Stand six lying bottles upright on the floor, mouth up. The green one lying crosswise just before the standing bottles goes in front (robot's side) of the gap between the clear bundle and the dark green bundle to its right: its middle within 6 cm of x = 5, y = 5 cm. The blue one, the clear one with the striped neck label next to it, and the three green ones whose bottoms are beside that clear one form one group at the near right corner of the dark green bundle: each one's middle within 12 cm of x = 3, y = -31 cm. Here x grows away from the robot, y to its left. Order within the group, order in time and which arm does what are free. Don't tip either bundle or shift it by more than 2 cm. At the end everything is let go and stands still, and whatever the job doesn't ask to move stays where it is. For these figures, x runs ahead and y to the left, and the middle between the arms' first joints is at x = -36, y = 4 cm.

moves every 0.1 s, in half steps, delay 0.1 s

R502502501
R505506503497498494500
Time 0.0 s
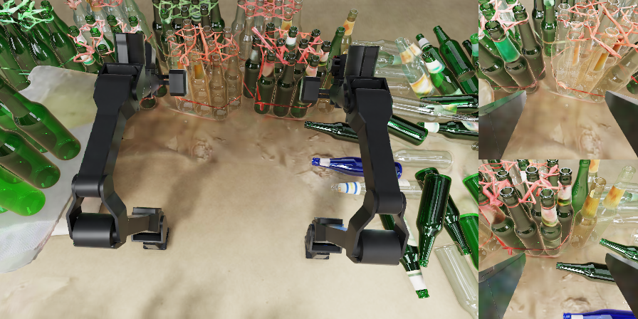C562 R562643382504565576600501494086 L448646387502567575600499498085

R510516506492494486500
R516522509488490481500
R519528511485488477500
R524532514483486474500
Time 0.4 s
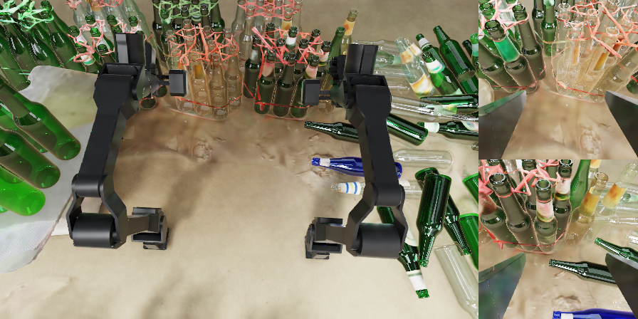C562 R564647383506569572600492499086 L448646387502567574600499498085

R529540515479482469500
R531544514476478465500
R535548511473476463500
R539552513470474464500
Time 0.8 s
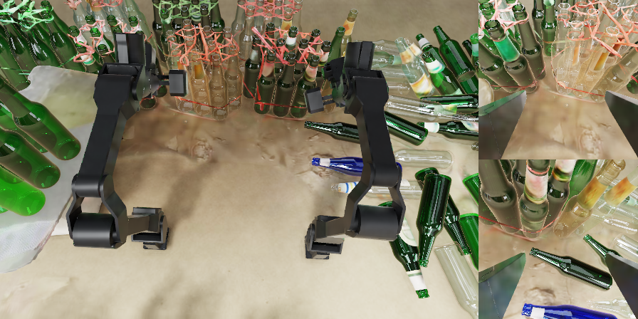C562 R571657386515578561593469518086 L448646387502567574600499498085

R540554512467470465500
R542556508465468465500
R541556505464466467500
R540556503463464469500
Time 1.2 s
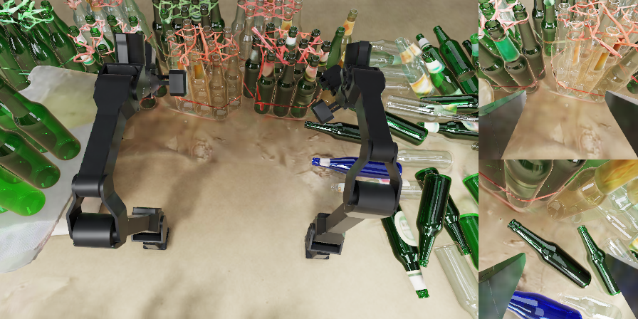C562 R579669387523587545577456546086 L448646387502567574600499498085

R541558501462464470500
R539556497460462474500
R538554495460464477500
R536550494463464480500
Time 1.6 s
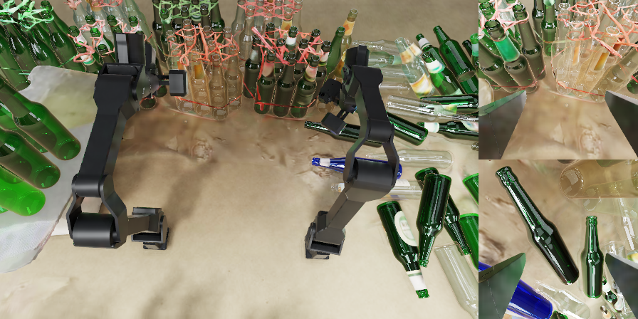C562 R587680386529592527553461575086 L448646387502567574600499498085

R532548493465466484500
R530542492468470488500
R524538491471472490500
R520532493476476493500
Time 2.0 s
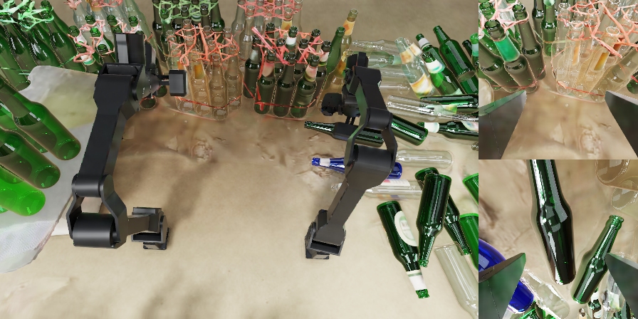C562 R593688384533593514534474590086 L448646387502567574600499498085

R517524494480480495500
R512518495485486498500
R505508499492492498500
R503504499
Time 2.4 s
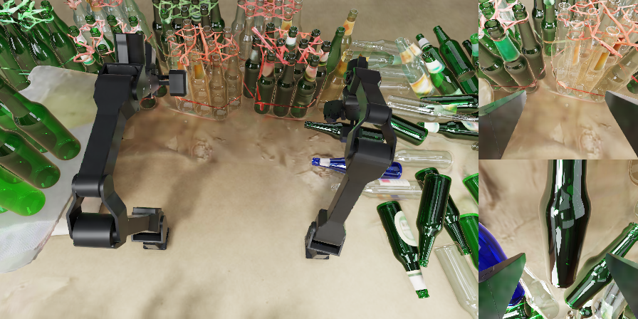C562 R596693383535594506521486597086 L448646387502567574600499498085

hold
hold
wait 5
R503508502496504500500
R508518502493506500500
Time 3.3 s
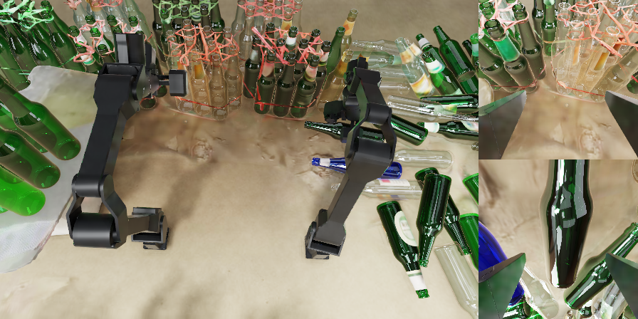C562 R597694383535594505521487597086 L448646387502567574600499498085

R507522504496506500500
R504524505
R501524505
R500524504
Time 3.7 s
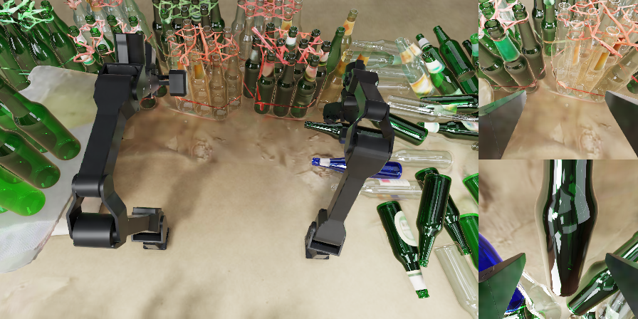C562 R597698384535594502524489596086 L448646387502567574600499498085

R500522504
R501526503
R501524503
R501526503
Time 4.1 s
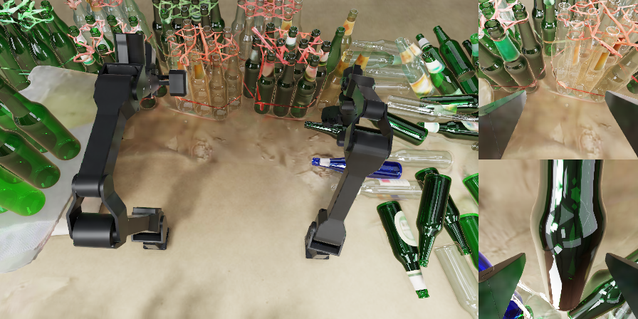C562 R598703384535594502524489596086 L448646387502567574600499498085

R501522503
R502516504
R501512503
R499510502
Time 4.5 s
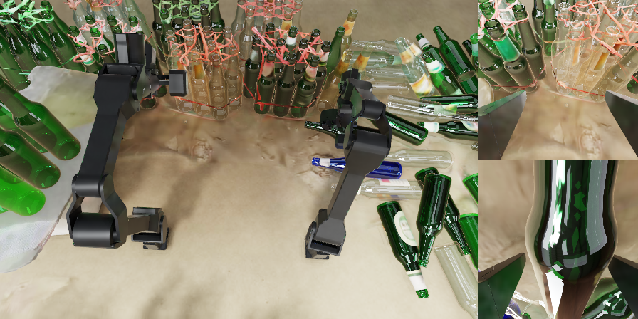C562 R598707385535594502524489596086 L448646387502567574600499498085

R500506500498500499483
R499504502498500499483
R500500500500500500462
R501498503500500500474
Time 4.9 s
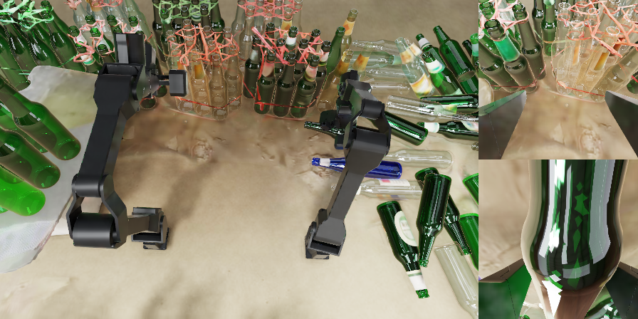C562 R598708385536593501524490596062 L448646387502567574600499498085

R499500502500500500477
R501498503502500501478
R501488498500500500478
R497478498500500500478
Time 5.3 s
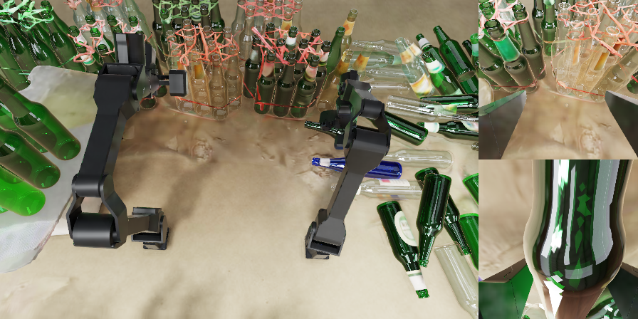C562 R598708385535594501524490596060 L448646387502567574600499498085

R495472497506502501490
R497468501513504501490
R496470500520508502490
R494472499523510504490
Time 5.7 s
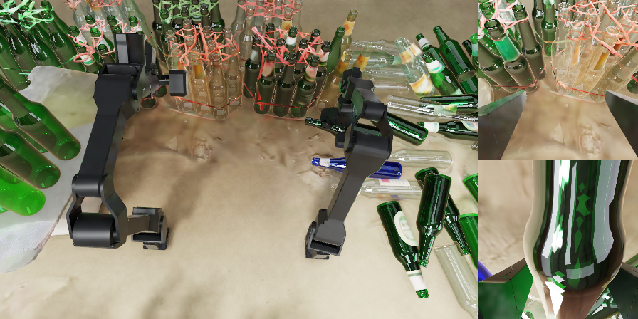C562 R597703384534594505526485595060 L448646387502567574600499498085

R492472498526512506490
R491472499527512505490
R491472499529512506490
R491472499529514506490
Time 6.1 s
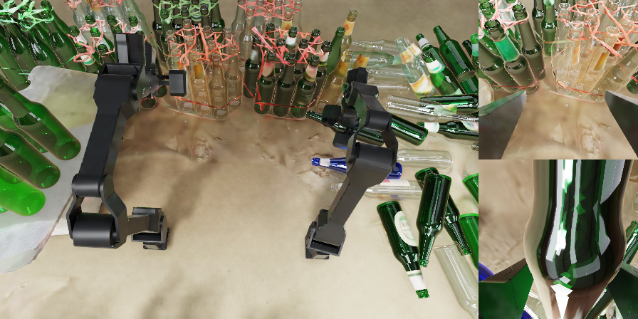C562 R595698384532592521536468588060 L448646387502567574600499498085

R489474498529514506490
R487472499529514506490
R487472499529512506490
R487474499529512506490
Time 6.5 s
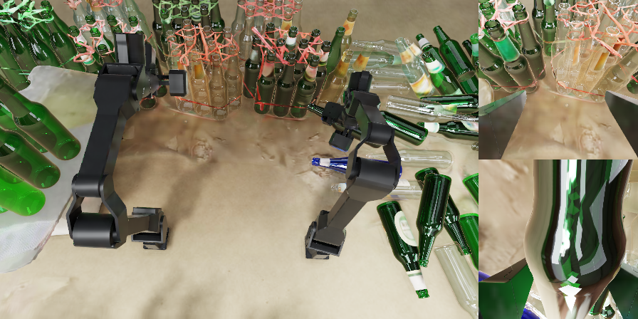C562 R592693384531588536546453576060 L448646387502567574600499498085

R487476499529514506490
R486474501529514506490
R487474499530514504485
R484474500530512504486
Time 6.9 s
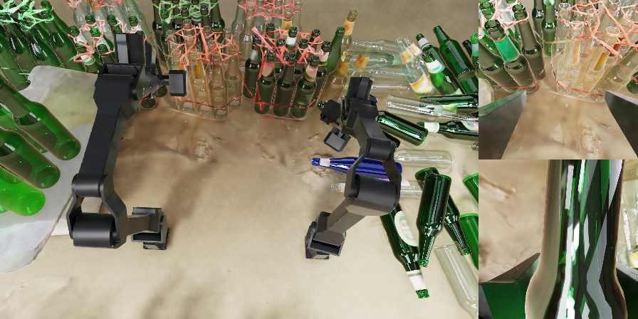C562 R589688384531581550554441560052 L448646387502567574600499498085

R482476499529512506486
R484474500529512506490
R482478499527512505490
R482476499527512505490
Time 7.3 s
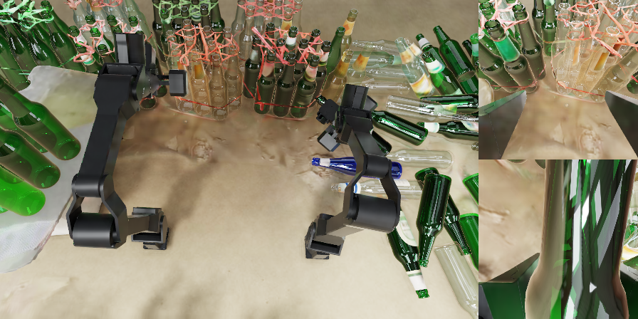C562 R586684383533571562561433543052 L448646387502567574600499498085

R482476499527512505490
R484476500529512506490
R482478499527512505490
R482478499527512505490
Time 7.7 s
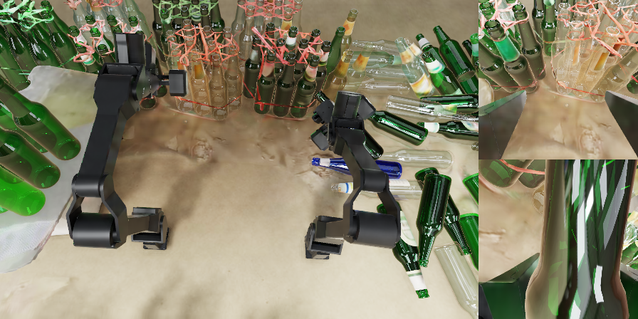C562 R582680383537559572566429525052 L448646387502567574600499498085

R489484498517508503490
R497492501506504501490
R502496501
hold
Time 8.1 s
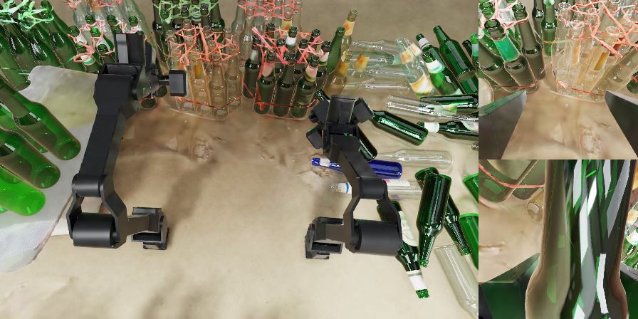C562 R580679383539555574568429517052 L448646387502567574600499498085

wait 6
R497488501506498501490
R496478502511498504490
R496474502520500509490
R494474503526500511490
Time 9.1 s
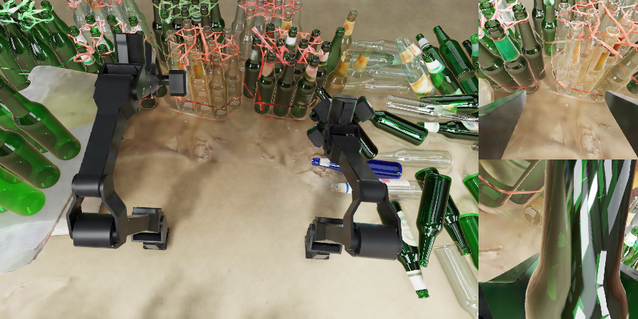C562 R580675384537550578569429513052 L448646387502567574600500498085

R490476501530500513490
R489474503532500512490
R489476503531500514490
R486476504530500513490
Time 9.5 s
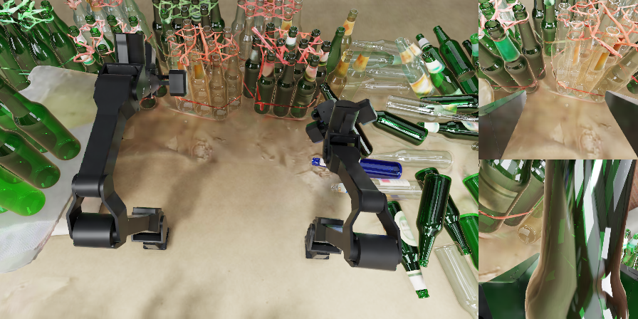C562 R578670384534536587575434497052 L448646387502567574600500498085

R492484502517500507490
R496496500506498501490
hold
hold
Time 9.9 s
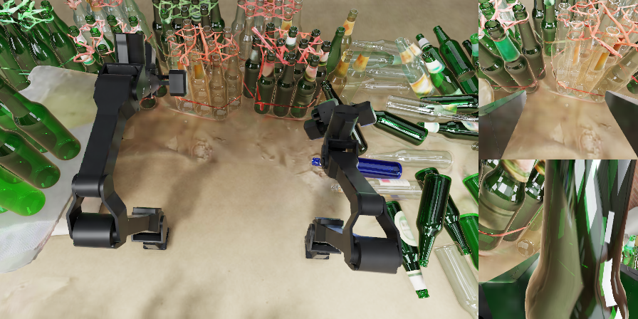C562 R577668385533530590577437493052 L448646387502567574600500498085

hold
hold
R480498514503494506490
R427496545511474520490
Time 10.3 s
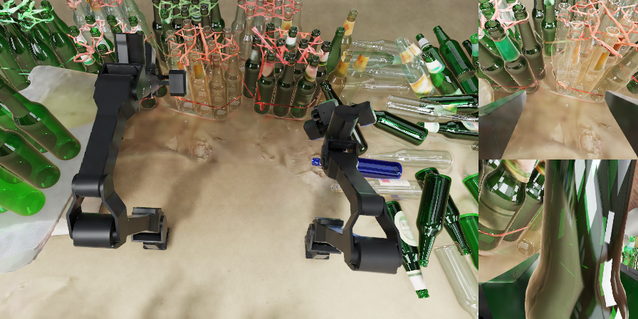C562 R576668385532530590578437493052 L448646387502567574600500498085

R356496575518450541490
R286500583519428558490
R242506564513416565490
R228512528504412565490
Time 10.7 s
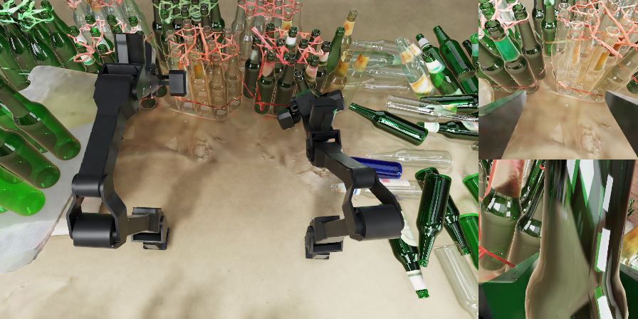C562 R538668399480521596591468526052 L448646387502567574600500498085

R248516491496418558490
R297518466490432545490
R373514467491456527490
R451506485497482510490
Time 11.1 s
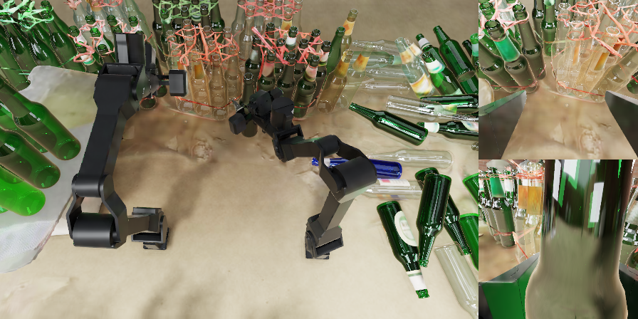C562 R497671394434512574574499567052 L448646387502567574600500498085

R492502498
hold
hold
hold
